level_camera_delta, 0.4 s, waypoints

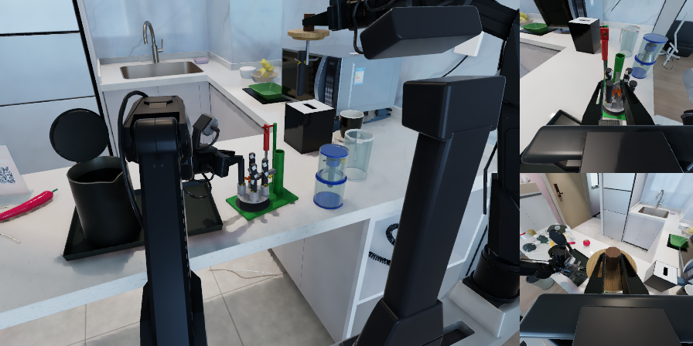R 106 69 776, -81 19 56, 57 0 82, 22. L -61 376 752, 71 21 68, 69 0 -72, 29. Camera 533, 0 49 87, 100 0 0

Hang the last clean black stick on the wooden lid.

R500500500500500500478 L506507511500499500501
